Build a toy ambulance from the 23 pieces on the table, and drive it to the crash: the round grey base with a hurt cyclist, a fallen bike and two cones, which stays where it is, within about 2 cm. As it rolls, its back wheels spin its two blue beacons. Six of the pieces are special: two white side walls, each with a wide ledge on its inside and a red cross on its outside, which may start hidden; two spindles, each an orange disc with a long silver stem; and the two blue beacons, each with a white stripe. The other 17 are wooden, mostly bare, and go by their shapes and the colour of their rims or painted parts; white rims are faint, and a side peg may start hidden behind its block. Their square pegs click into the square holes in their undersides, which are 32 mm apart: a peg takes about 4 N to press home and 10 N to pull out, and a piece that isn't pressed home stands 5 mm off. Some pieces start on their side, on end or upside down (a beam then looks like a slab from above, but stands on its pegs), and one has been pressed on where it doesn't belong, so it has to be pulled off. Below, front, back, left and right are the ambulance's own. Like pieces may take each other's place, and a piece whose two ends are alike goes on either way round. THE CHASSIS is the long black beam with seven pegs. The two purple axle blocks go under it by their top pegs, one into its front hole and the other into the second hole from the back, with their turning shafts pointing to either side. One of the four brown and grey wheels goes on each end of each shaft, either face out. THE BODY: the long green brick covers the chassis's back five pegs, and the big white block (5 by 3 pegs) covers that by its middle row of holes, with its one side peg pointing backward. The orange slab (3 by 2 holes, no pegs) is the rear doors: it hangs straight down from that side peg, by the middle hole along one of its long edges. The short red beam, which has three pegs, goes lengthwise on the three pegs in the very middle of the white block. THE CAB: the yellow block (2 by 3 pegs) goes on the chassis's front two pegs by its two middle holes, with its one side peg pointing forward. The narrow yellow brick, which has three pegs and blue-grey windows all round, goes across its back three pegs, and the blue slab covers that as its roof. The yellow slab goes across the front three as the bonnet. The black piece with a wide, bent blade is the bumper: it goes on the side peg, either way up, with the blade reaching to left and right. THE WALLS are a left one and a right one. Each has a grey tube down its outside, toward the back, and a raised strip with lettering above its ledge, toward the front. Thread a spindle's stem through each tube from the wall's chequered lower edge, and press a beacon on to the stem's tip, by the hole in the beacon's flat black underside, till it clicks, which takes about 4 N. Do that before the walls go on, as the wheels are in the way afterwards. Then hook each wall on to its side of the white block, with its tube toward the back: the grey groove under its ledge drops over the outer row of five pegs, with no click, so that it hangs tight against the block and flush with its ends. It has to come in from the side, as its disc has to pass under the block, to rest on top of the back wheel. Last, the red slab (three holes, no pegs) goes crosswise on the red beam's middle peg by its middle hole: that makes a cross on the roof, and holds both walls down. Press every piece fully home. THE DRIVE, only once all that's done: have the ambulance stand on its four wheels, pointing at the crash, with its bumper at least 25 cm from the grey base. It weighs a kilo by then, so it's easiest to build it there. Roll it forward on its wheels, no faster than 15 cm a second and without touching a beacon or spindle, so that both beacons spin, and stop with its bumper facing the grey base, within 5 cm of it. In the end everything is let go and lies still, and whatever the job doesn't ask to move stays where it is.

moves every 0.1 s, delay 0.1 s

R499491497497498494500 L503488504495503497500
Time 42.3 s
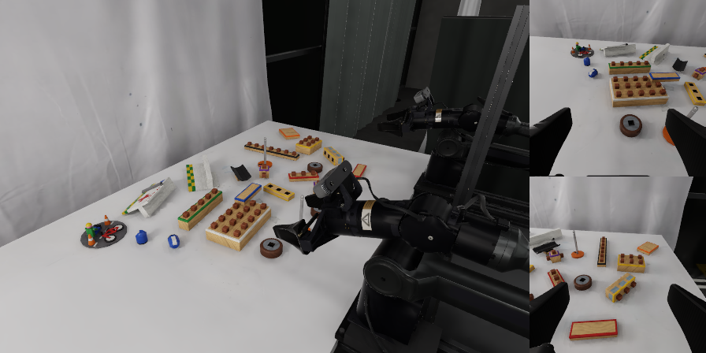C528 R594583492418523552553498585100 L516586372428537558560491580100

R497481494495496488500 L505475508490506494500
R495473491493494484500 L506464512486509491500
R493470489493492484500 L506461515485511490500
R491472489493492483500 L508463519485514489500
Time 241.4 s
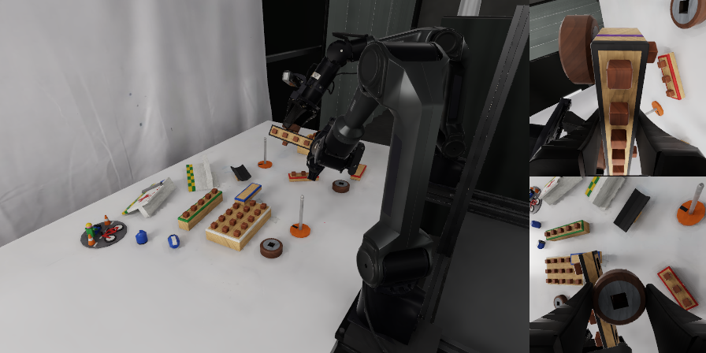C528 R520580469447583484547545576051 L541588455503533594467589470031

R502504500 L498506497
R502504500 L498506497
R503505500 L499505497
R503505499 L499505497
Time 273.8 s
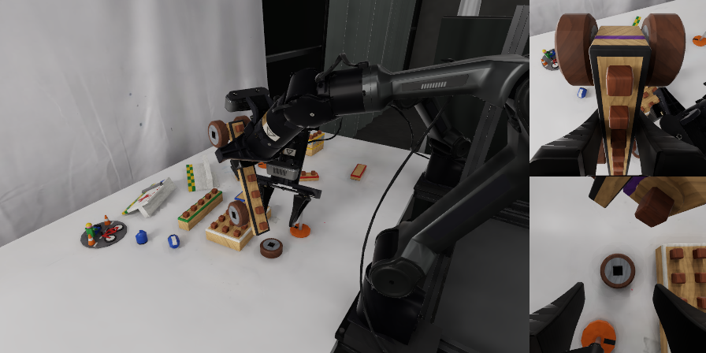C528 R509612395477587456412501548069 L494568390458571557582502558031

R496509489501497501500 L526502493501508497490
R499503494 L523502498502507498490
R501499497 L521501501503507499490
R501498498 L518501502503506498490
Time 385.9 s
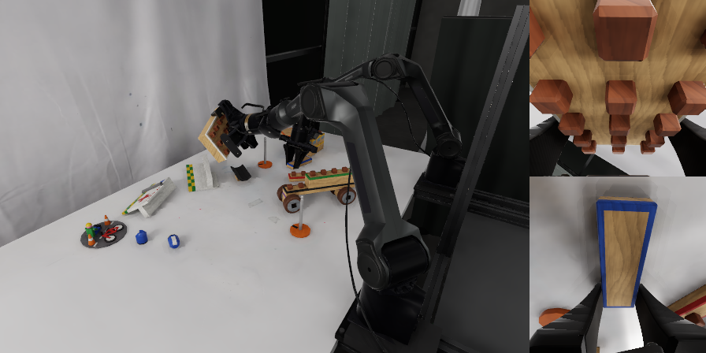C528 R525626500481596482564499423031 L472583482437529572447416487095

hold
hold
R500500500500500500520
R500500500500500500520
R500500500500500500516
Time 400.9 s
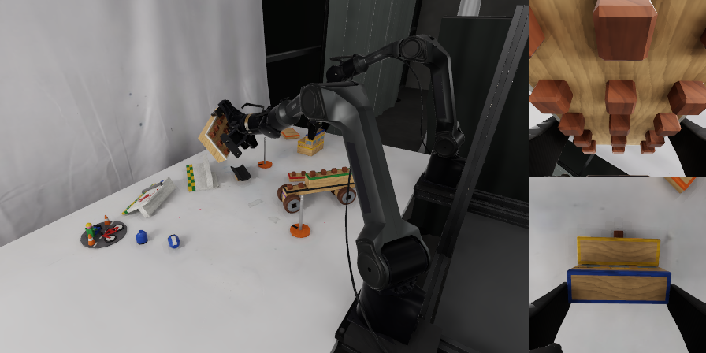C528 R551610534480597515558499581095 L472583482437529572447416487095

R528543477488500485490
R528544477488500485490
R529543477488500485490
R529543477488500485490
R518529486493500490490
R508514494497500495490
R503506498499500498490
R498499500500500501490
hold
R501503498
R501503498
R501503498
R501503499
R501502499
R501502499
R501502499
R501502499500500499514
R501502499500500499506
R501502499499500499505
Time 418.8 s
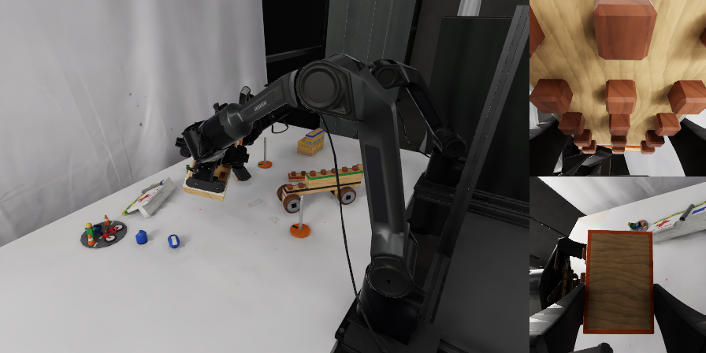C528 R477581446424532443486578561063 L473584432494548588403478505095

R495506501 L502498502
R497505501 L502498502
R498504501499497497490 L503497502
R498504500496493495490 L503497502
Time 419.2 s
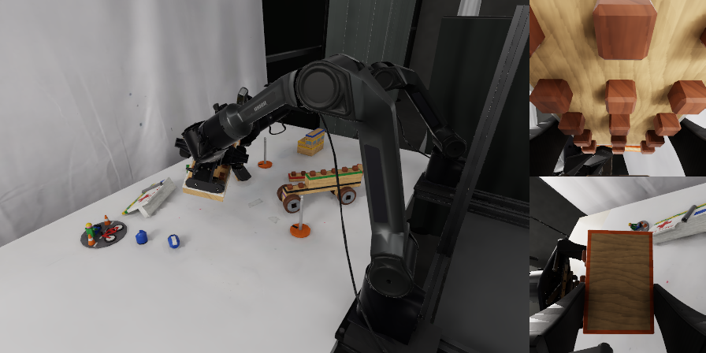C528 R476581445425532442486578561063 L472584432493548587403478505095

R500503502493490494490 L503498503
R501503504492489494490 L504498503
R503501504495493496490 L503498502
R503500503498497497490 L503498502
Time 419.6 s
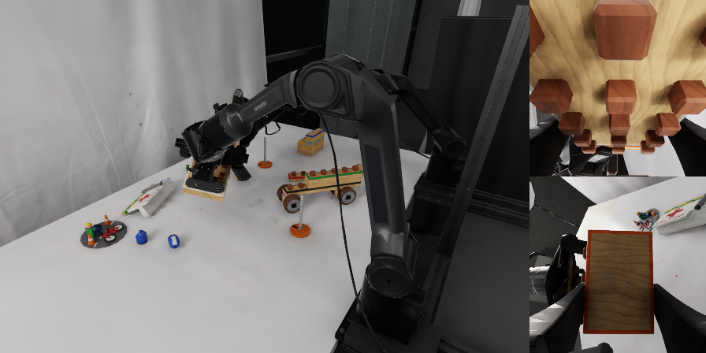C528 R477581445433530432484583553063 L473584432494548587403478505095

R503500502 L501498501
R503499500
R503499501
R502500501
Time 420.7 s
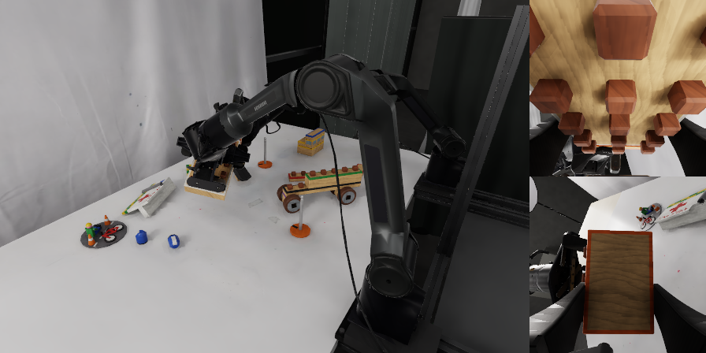C528 R478581445435531430485584551063 L474584433495548588403478507095

R508519475502493496490 L507483509505503500490
R510521472502492495490 L509480511506503500490
R510520474502492496490 L508481510506503500490
R509520474501493496490 L508482510506503500490
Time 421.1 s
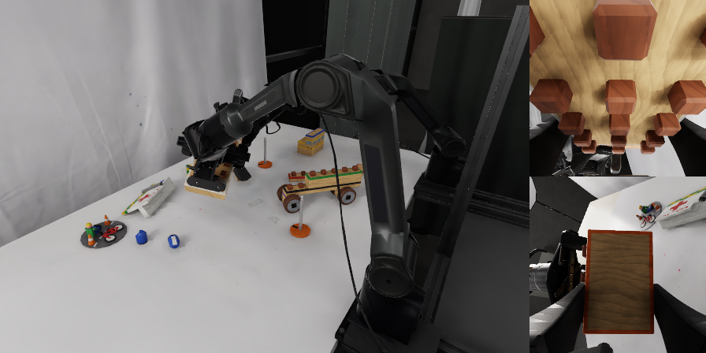C528 R478581444435531430484584552063 L474583433496548588403478507095

R509519474501493496490 L508482510506503500490
R509520474501493496490 L508482510506503500490
R509520475501493496490 L508482510506503500490
R509520475502493496490 L508482510506503500490
R507516480501494496490 L505486507504502500490
R505513485501496497490 L503490504503501500490
R503511488500497497490 L502493502502500499490
R502509491500498498490 L500494501
R502509492 L500495500501500499490
R501508494500499498490 L499497499
R500506496 L498499498500499499490
R499504498500500499490 L498500497
R499503500 L497502496499498499490
R499502501500501499490 L496503496
R499503501 L496503496
R499503500 L497502496
R499503500 L497502496
R499503500 L496503496
R499503501 L497502496
R499503501 L497502496
R499502500 L497502496
R499502500 L497502496
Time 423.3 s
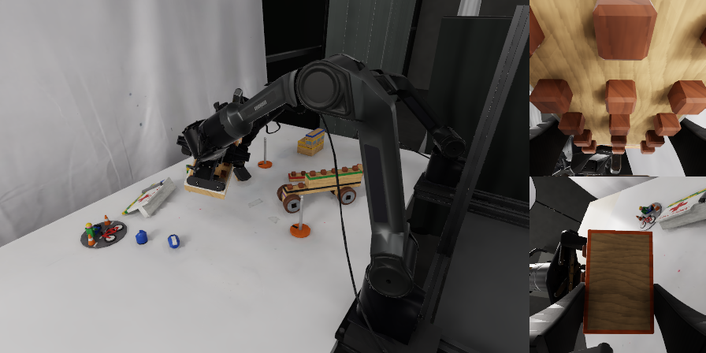C528 R478581445435531431484584552063 L474583433496547588403478507095

R499502500 L498502497
L498502498
L498501498
L499501499
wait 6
R500500500500500500520
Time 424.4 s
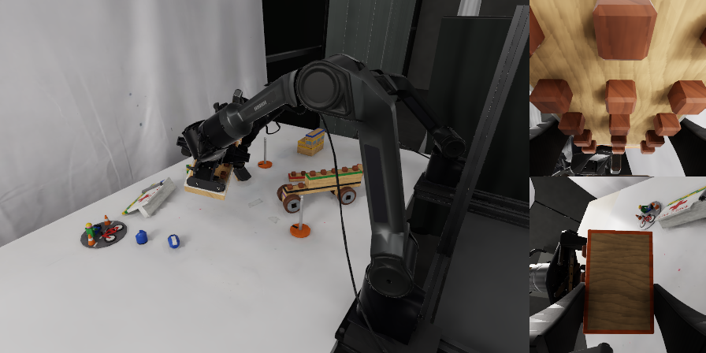C528 R478581444435531431485584552063 L474584433496548588403478507095

R500500500500500500520
R500500500500500500516
R500497500
R501495500
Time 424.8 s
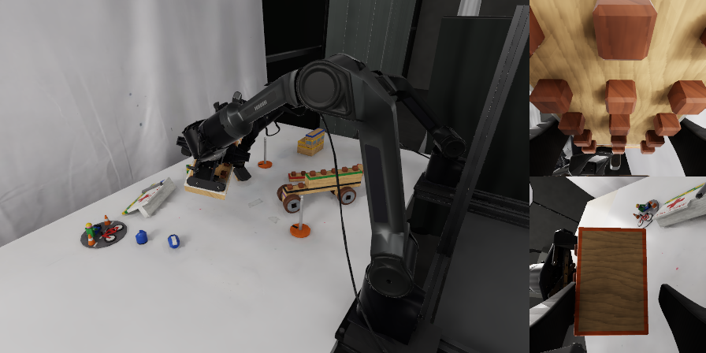C528 R478583444435532431486584552081 L474583433495548588403479507095

R501495500
R501495500
R507490510
R513485519
R522479525503498503500
R528475527506498505500
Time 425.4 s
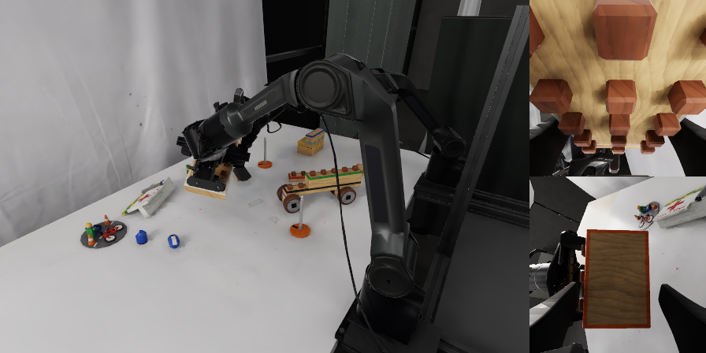C528 R480579448435532431485584553081 L474583433495548588403479507095

R524480519506498505500
R527481507509497507500
R532482497512496509500
R529486495511497508500
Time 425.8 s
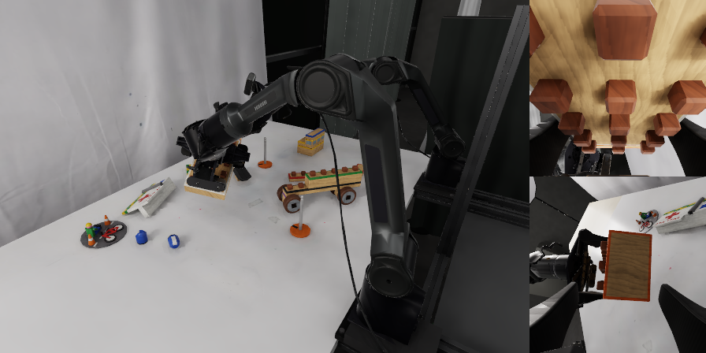C528 R489572451434533432478577559081 L474583433495548588403479506095

R531486496512497510500 L503505488498500499490
R534487496514498511500 L507510476495501498490
R529490496512498509500 L507511475495501497490
R528490496511498509500 L511513469493502497490
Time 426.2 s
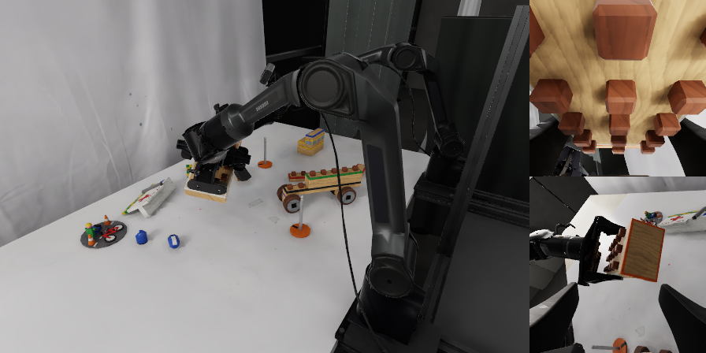C528 R498567450433535434469567568081 L474585429495550587402480506095

R529492495511498508500 L515515466493503496490
R532494495511498508500 L518517462492504495490
R533495494512497509500 L519518460491504495490
R534496494512497509500 L520519459491504494490
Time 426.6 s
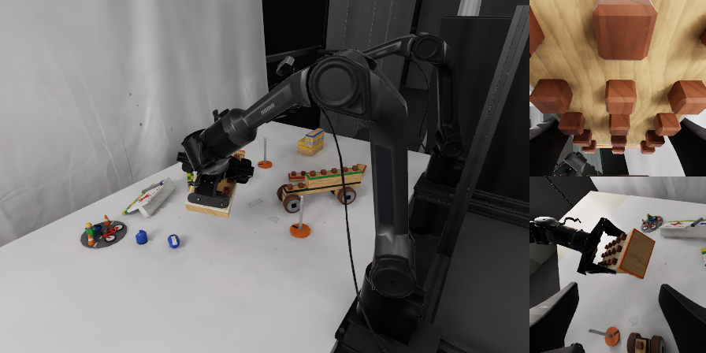C528 R508564449432537437461554574081 L477589418497556583402483508095

R535497494512497509500 L520519458490504494490
R525499496508498506500 L516514470493503495490
R525500496508498506500 L516514470493503495490
R528502496509498506500 L518515467493503495490
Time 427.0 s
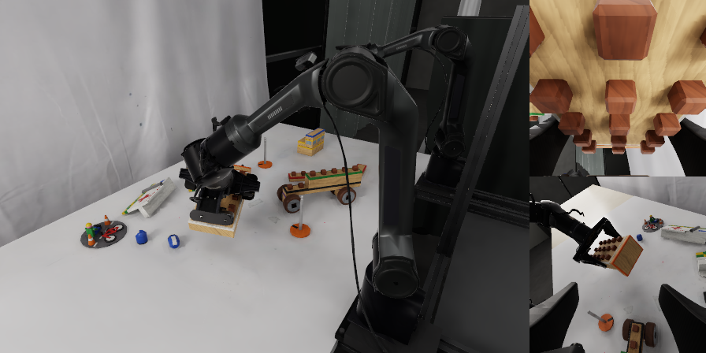C528 R518562447431539439454541579081 L481594407501563577401488512095

R534503495511498507500 L520518460491503494490
R525502496508499505500 L517515469493503495490
R526504496508498505500 L517516469493504495490
R528506496509498505500 L518517468493504494490
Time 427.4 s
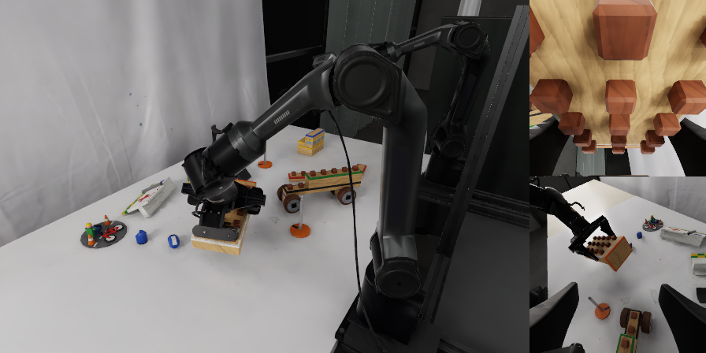C528 R528562446429540442449528582081 L485598396505569572401493513095

R531508496509498506500 L519518466493503494490
R526508496508498505500 L518516470493503495490
R522508497507498504500 L514517480495503496490
R519507497506499503500 L511518488497504497490
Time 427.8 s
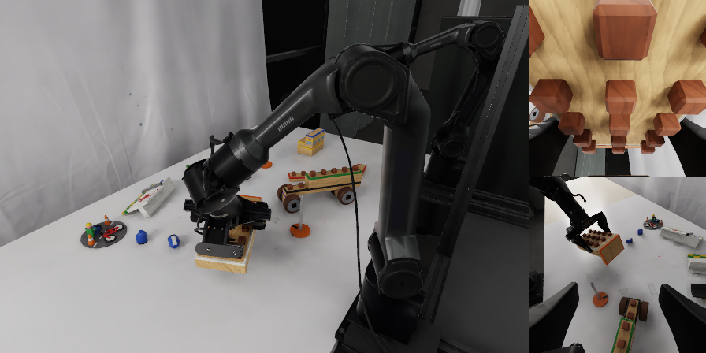C528 R536564445428542444446517582081 L488602387507573567401497514095

R517507498505499503500 L509519493499503498490
R514507498504499502500 L508519494499502497490
R511507499503499502500 L506519494498501497490
R510506499502499501500 L505517496499501497490
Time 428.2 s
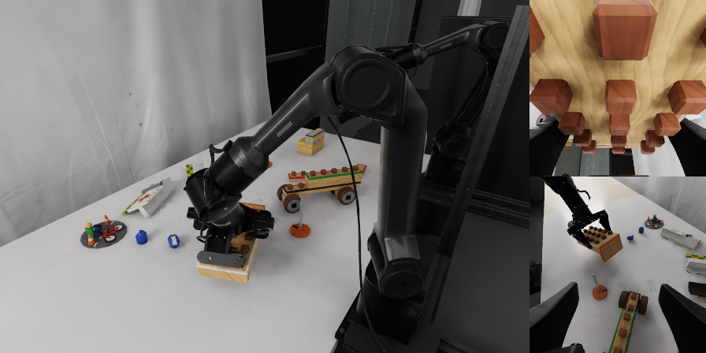C528 R542565444428542445444510582081 L489606386509574566401497516095

R509506499502500501500 L505516496499501497490
R509505499502500501500 L506516496499501497490
R509505499 L506515496499500497490
R506504499 L506512496499500497490
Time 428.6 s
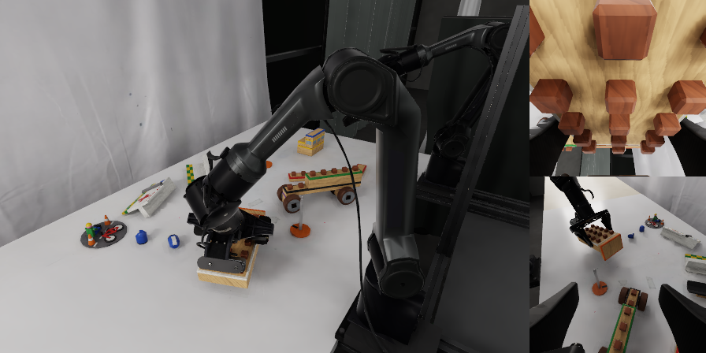C528 R545566444428543446442506582081 L489609385509575566401497517095

R503503499 L505509497500500497490
R502503500 L505508498500501497490
R501503500 L506507498500501497490
R501503500 L506507498500501497490
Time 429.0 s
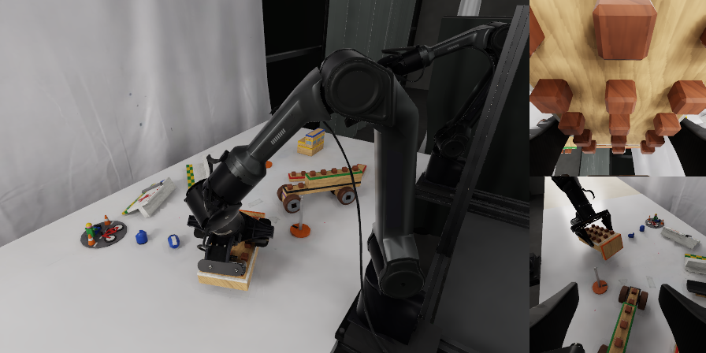C528 R545566444428543446442506581081 L489610385509575566401497516095

R501503499 L506507498500501497490
R501502499 L505506498
L504504499
L503501499
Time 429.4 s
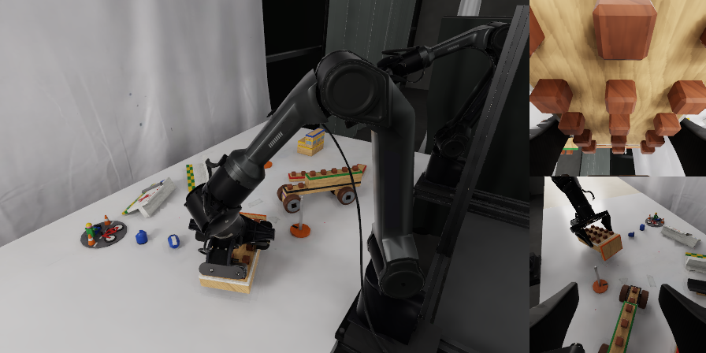C528 R546567444428543446443506582081 L490611384510575566401499517095

hold
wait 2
L501504501
L501508501
L501510501
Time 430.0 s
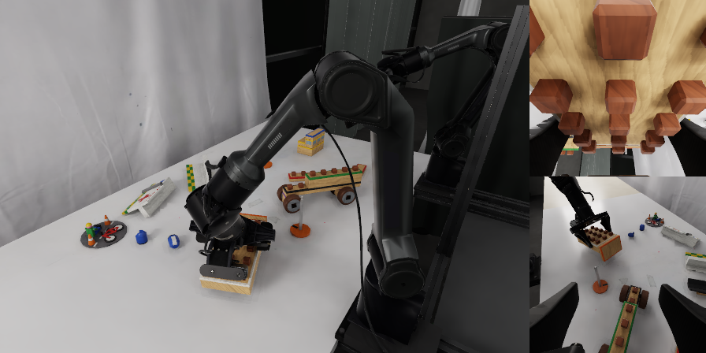C528 R546567444428543446443507582081 L491612384512575566402500518095

L500510501
L498510501
L498510501
L498509501
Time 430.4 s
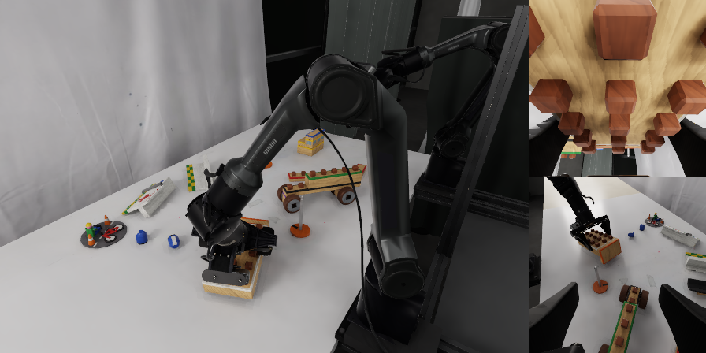C528 R546567444428543446443507582081 L491615384512574566402500518095

L498506501
L498503501
L498502501
L498501501
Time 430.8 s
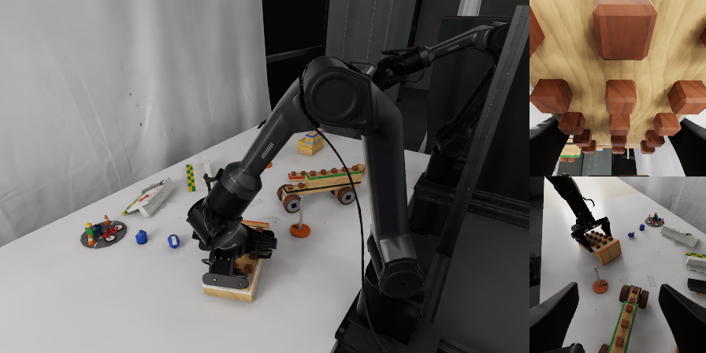C528 R546567444428543446443507582081 L491616384512574566402500518095

L498501501
hold
hold
L500500500499500500514
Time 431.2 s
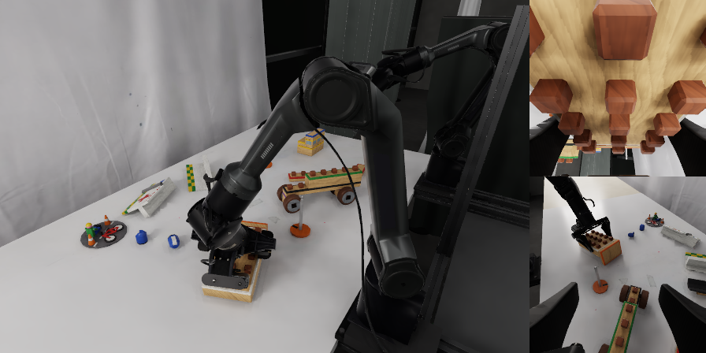C528 R546567444428543446443507582081 L491617384511575566401500517095

L500500500499501500505
hold
hold
hold
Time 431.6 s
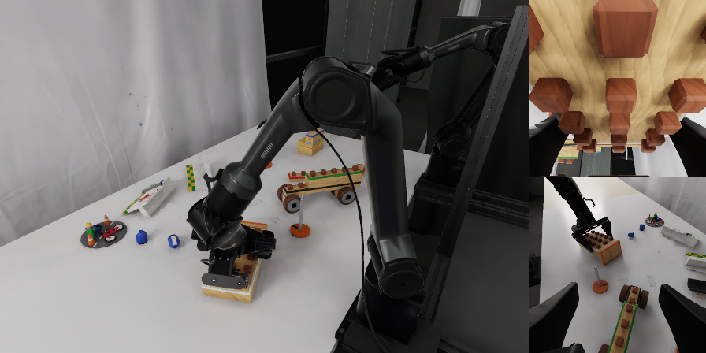C528 R546567444428543446443507582081 L490617384511575566401500517099

hold
L499487494500500500500
L499474488501499500500
L501463482500502502500
L503458478499505505500
L508469480497511508500
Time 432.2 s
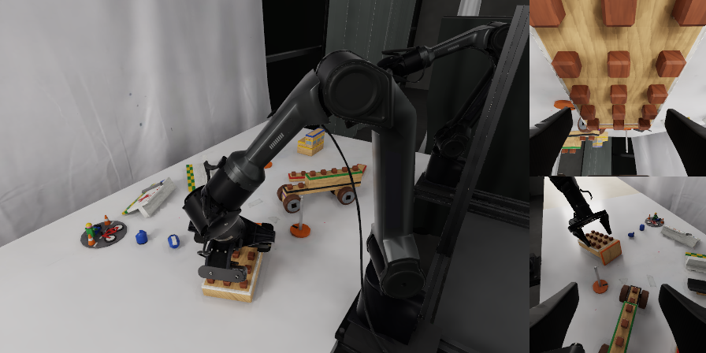C528 R546567444428543446443507582081 L490607381511575566402497519099

L511481482496516511500
L512491486495519512500
L511495488496521513500
L510496490496522513500
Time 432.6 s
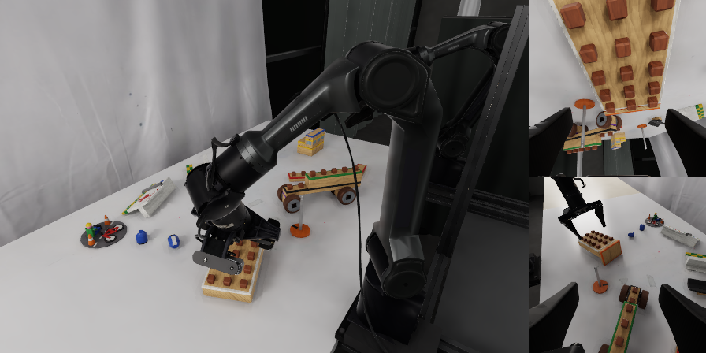C528 R546567444428543446443507582081 L494602376514579560408488537099

L509496490496522513500
L509497491496522513500
L508497492496523513500
L508497492495523512500
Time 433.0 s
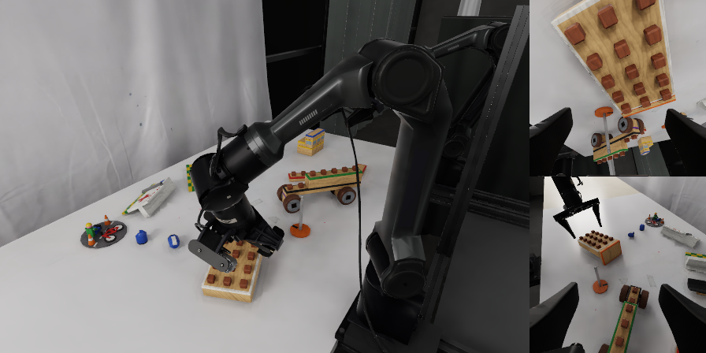C528 R546567444428543446443507582081 L496601374516583553421479557099

L507497492495523512500
L507498492496524511500
L506498493496524511500
L505498493496524511500
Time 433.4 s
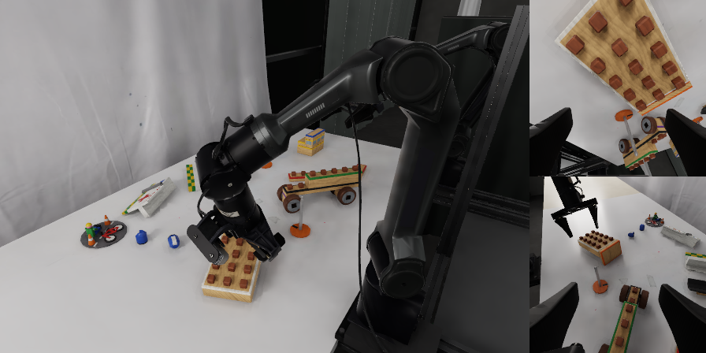C528 R546567444428543446443507582081 L498601372519587545440474576099

L504498493496524511500
L503498494496524510500
L502498494496524510500
L501498494496524510500
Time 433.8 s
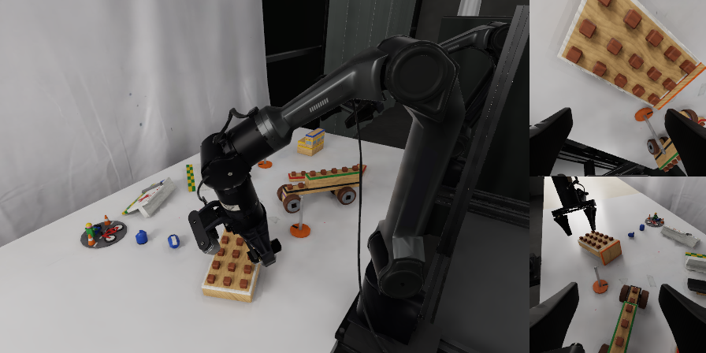C528 R546567444428543446443507582081 L499600370521591536463473589099

L501498494495524510500
L500498495495525509500
L500498495496525509500
L499498496496525508500
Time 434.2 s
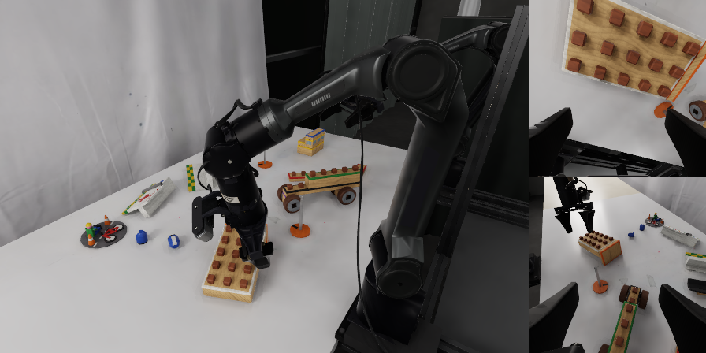C528 R546567444428543446443507582081 L500600369520594527490475596099

L498498496496525508500
L497498497496525508500
L497498497496525508500
L496498497495525507500
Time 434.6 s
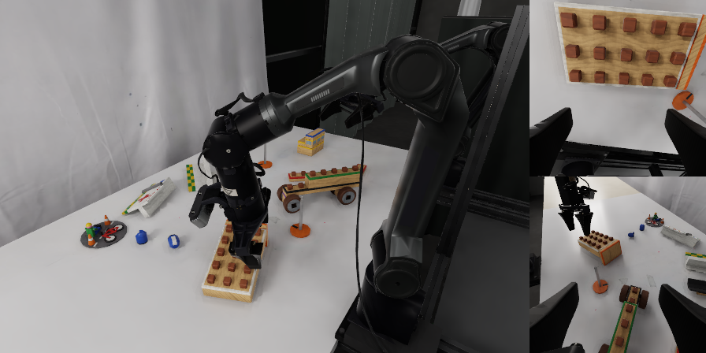C528 R546567444428543446443507582081 L499600369520597517517479596099

L495497498495525507500
L495497499496525507500
L495498499496525506500
L494499500496525506500
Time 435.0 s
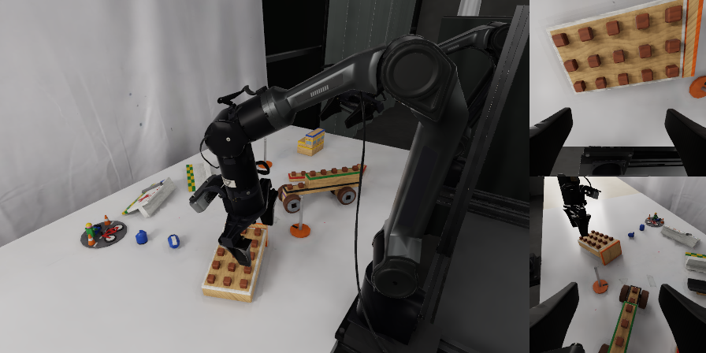C528 R546567444428543446443507582081 L498599369517598508543485589099

L493499502495525506500
L492499503495525506500
L492500503495525505500
L492500504495525505500
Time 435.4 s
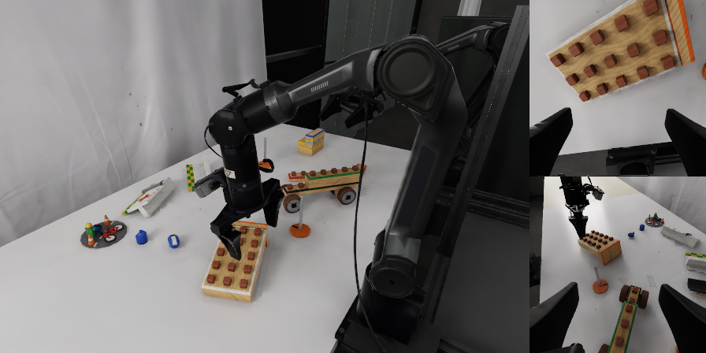C528 R546567444428543446443507582081 L497598370512599500566492575099

L492501505495525504500
L491501506495525504500
L491501507495525504500
L491501508495525504500
